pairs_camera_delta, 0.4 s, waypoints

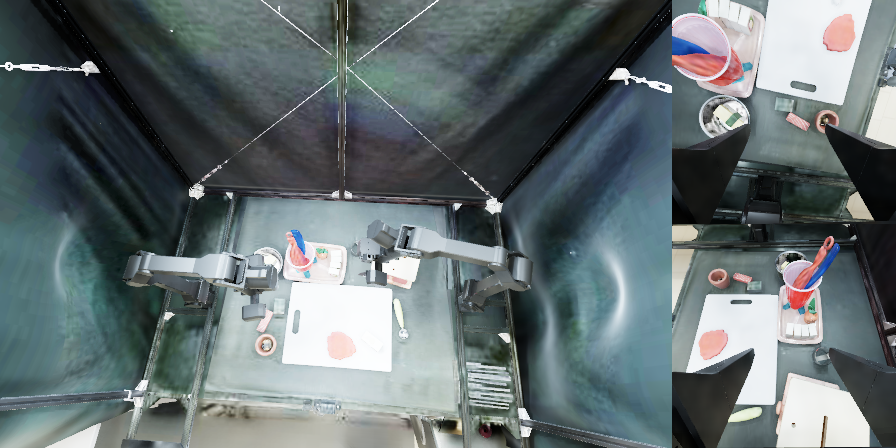R 82 113 1082, -56 31 77, 6 -91 41, 85. L -220 209 1055, 22 41 88, 11 89 -44, 86. Camera 1245, -2 -40 -92

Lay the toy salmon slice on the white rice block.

R: position x=+0 y=+0 z=+0 grip=+1 | L: position x=+3 y=+27 z=+31 rotation rx=+1.0 ry=+7.6 rz=+26.2
